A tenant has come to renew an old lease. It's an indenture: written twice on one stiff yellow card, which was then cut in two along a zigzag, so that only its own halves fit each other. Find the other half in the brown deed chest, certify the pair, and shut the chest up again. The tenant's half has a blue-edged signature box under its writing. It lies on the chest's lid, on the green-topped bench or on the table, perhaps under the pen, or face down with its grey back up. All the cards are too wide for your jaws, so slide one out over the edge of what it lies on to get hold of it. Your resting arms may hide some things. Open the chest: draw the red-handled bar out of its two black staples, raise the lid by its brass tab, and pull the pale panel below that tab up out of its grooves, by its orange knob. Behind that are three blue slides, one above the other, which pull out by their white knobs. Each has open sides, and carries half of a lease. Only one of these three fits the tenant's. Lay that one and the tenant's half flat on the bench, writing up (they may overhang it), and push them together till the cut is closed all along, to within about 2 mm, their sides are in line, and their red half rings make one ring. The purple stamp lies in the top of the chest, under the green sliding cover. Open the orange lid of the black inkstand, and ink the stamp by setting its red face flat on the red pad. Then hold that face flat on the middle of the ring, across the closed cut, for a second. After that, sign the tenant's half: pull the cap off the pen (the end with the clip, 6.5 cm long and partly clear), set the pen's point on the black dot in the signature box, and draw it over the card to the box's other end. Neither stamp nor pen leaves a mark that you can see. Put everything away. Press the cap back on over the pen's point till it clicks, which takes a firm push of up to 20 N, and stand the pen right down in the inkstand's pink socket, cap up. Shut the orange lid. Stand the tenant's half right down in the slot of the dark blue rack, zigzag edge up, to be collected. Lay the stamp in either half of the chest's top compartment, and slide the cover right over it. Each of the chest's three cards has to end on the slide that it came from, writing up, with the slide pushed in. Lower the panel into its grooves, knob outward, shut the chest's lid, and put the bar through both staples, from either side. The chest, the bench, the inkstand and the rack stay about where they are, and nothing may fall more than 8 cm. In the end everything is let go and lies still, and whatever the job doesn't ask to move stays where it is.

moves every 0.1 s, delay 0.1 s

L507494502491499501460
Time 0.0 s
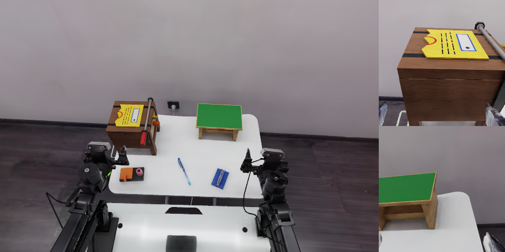C555 R565700358500519598599514498088 L422699364510519598599494491088

L513488503482498502460
L517481505477497503462
L518483505474496503481
L521488504472496503492
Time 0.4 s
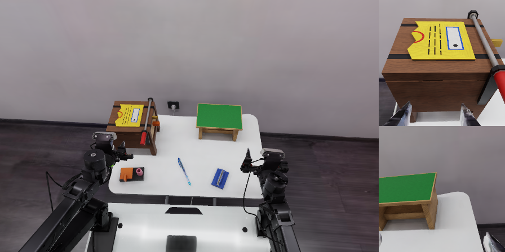C555 R565700358500519598599514498088 L429693366510541591600496491041

L521490503472497504500
L524496501470498503500
L528499500468499501500
L528504499467499501500
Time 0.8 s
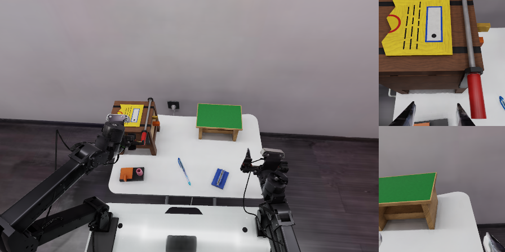C555 R565700358500519598599514498088 L439689369506571570600498494037

L527507498467499502500
L521508500473499503500
L517508501479499504500
L508504499489499503500
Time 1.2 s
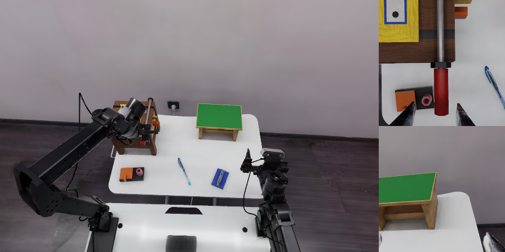C555 R565700358500519598599514498088 L449691370503592540600498495037

L501502497495499501500
L498498497
L499498498
L498499498
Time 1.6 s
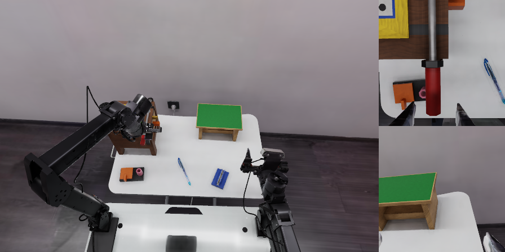C555 R565700358500519598599514498088 L451692370502594533600499495037

L498499498
L498499499
hold
hold
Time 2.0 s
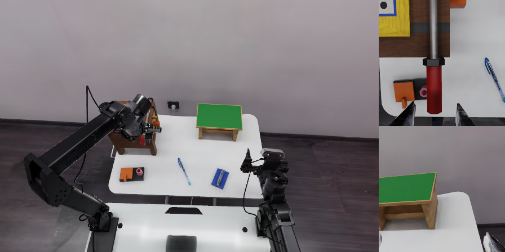C555 R565700358500519598599514498088 L451692370502595533600500496037

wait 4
L500510505501500500500
L500521510502499499500
L501527512
L503526513
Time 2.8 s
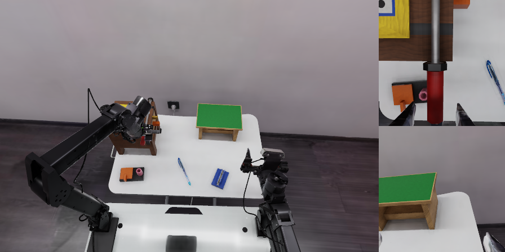C555 R565700358500519598599514498088 L450697371502594534600499497037

L502516507
L500508501500501500500
L500503499
hold
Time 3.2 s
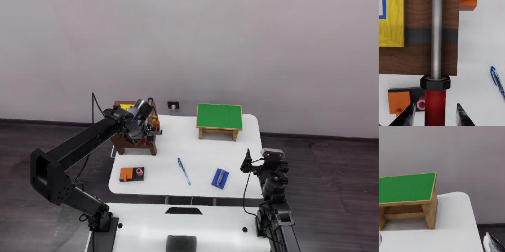C555 R565700358500519598599514498088 L450702373501594534600499498037

L501501500499501500464
L501501500500501500464
L501501500500501500478
L501501500500500500485
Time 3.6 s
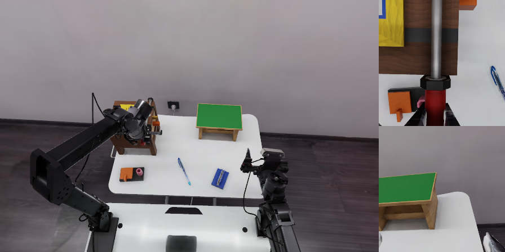C555 R565700358500519598599514498088 L450702373501594534600499498017

L500501500500500500485
L500501500500500500485
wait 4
L498501482499500502490
L495502464498499503490
L494502449497499502490
L495503445497499501490
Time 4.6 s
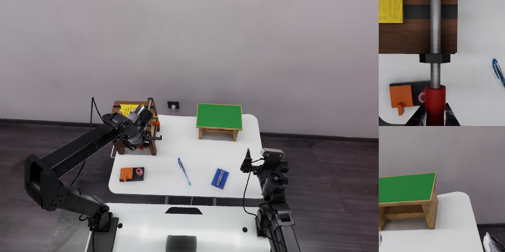C555 R565700358500519598599514498088 L450702366500594535600501496017

L495502446
L495501447
L496501448
L496500449500497501490
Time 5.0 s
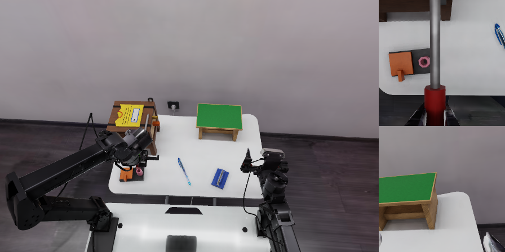C555 R565700358500519598599514498088 L449702346500594534600501495017

L495500450501497501490
L495499452501497501490
L496498458501497500490
L496498464501496500490
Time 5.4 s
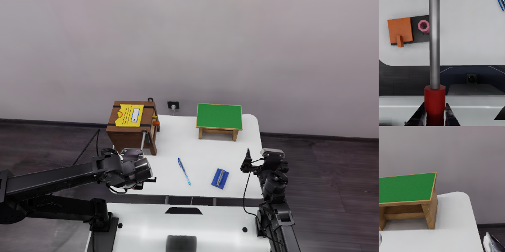C555 R565700358500519598599514498088 L448703326500594534600502495017

L498498480501496499490
L499499494501496499490
L516501496501497499490
L531503491500498498490
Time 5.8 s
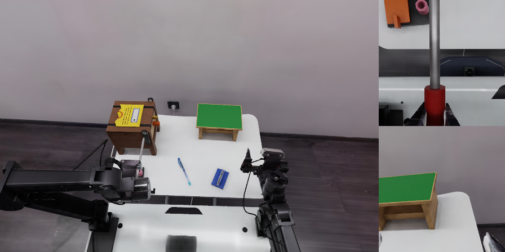C555 R565700358500519598599514498088 L449703318501594533600501496017

L539508492500498497490
L537511495500498498490
L531518503
L527522509500500499490
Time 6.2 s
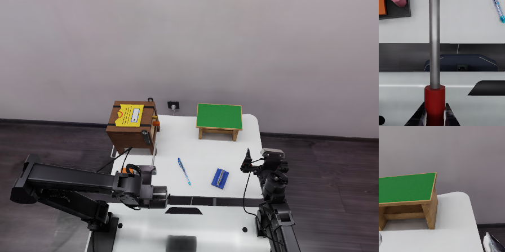C555 R565700358500519598599514498088 L462707315501595532600500497017

L520529519
L515534525
L509541534500501499490
L505545540
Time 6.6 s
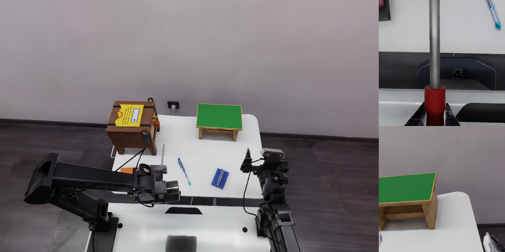C555 R565700358500519598599514498088 L468720322501595531600500498017

L500546544501502498490
L498544546501503498490
L497536541502503498490
L498530535502503498490
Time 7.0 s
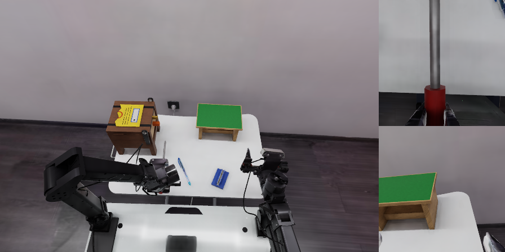C555 R565700358500519598599514498088 L466738338501595530600499499017

L499526523502502498490
L499526516
L499522507501501501490
L498517504501500502490
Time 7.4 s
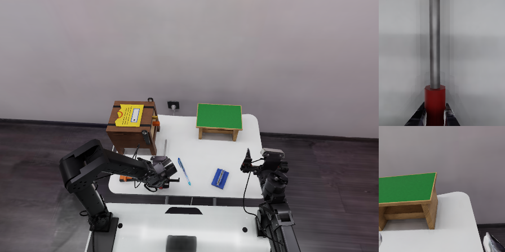C555 R565700358500519598599514498088 L465749345502595530600498497017

L499508502
L499502502
L499499503
L499499503
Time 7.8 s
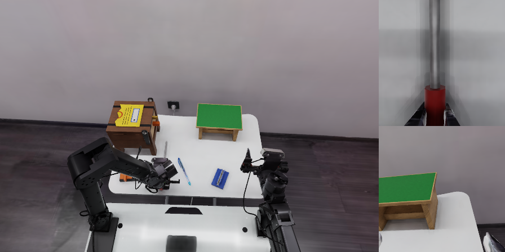C555 R565700358500519598599514498088 L465752345502595530600499496017

L499499503
L498499503
L499499502
hold
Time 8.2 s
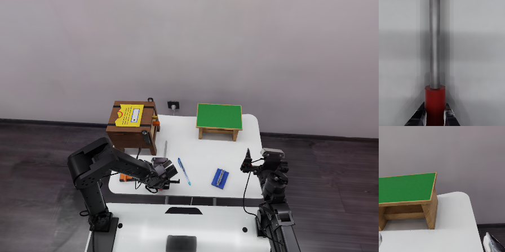C555 R565700358500519598599514498088 L464752345501595531600500497017

hold
hold
hold
hold
L499500500500500500521
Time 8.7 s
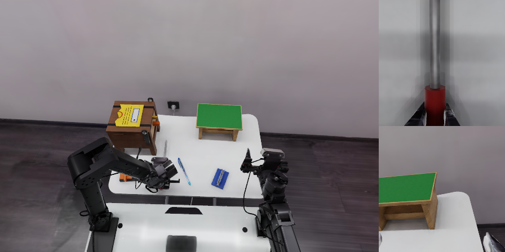C555 R565700358500519598599514498088 L464752346501595531600500497017

L500500500500500500521
L500500500500500500516
hold
hold
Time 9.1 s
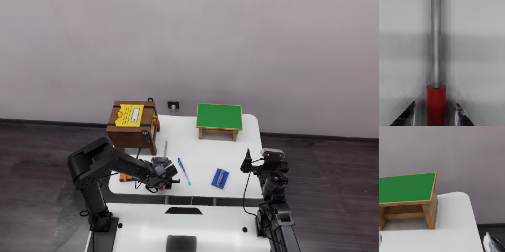C555 R565700358500519598599514498088 L464752346501595532600500497035

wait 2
L498491495500499501500
L495482491
L499474494499499501525
L502471499498500501525
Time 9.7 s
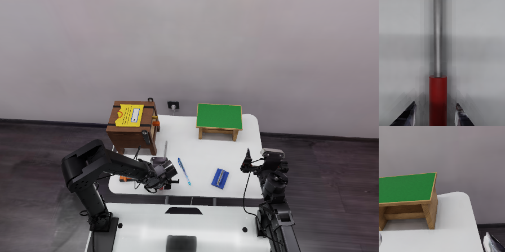C555 R565700358500519598599514498088 L464748344501595531600500497041

L511467511498500501514
L517465520497501500500
L518459533497501500500
L514455540496501501500
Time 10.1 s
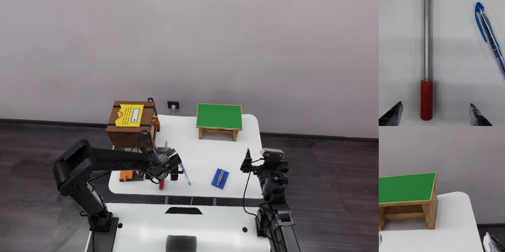C555 R565700358500519598599514498088 L470734351501595531600499498060

L507451543497501501500
L502450542497502501500
L494451542497502501500
L489452543497502501500
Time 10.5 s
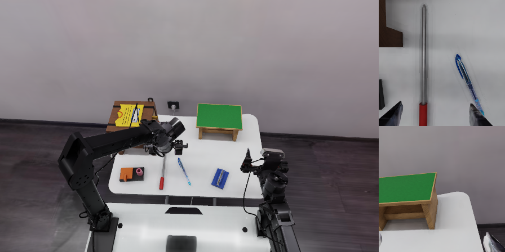C555 R565700358500519598599514498088 L474715369502595530600499499060

L480455543497502501500
L475456543498503500500
L467462542498503500500
L463467543
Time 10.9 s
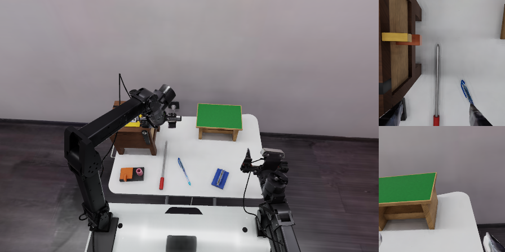C555 R565700358500519598599514498088 L466697388502596529600498499060

L457478543500503500500
L453485543501503500500
L453493544503503500500
L454498546504503499500
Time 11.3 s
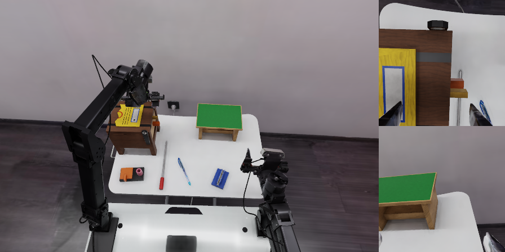C555 R565700358500519598599514498088 L449689406502595531600498499060

L461503536503503500500
L468505527503502501500
L485503514
L497499508
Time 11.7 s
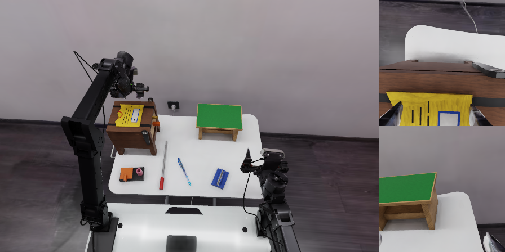C555 R565700358500519598599514498088 L433691418500594533600500499060

L503497504
L503498502
L503499502
L503498502
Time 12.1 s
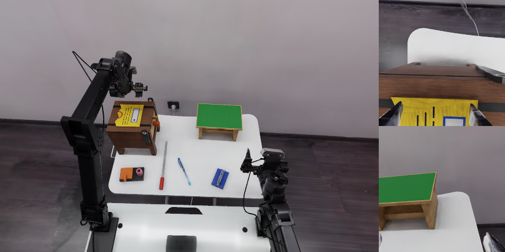C555 R565700358500519598599514498088 L433691419500594534600500498060

L502498502
L502498501
hold
hold
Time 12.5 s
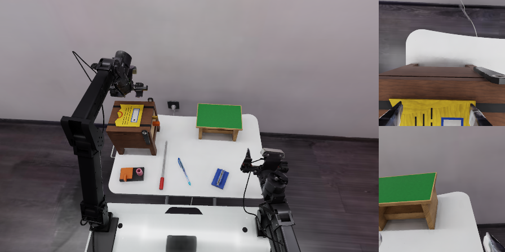C555 R565700358500519598599514498088 L433691420501594534600499498060

hold
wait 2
L500503500
L500506500
L500508500
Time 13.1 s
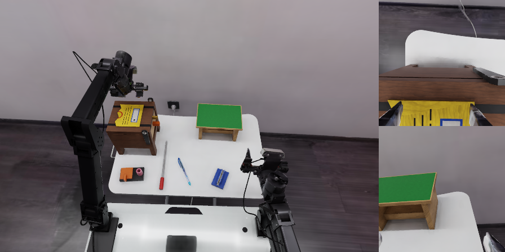C555 R565700358500519598599514498088 L434691420501594534600499498060

L500505500
L500505500
L500505499
L499506499
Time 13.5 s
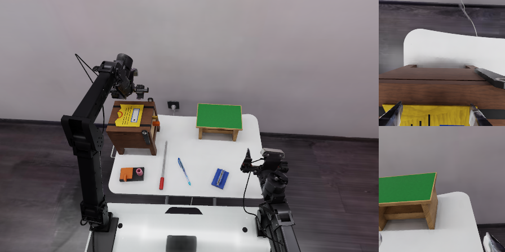C555 R565700358500519598599514498088 L434694420501594534600499498060

L499505499
L500505500
L500505500
L499506500
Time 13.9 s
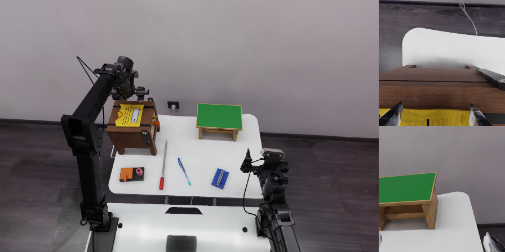C555 R565700358500519598599514498088 L434697420501594534600499498060

L499505500
L500505500
L499506499
L499505499
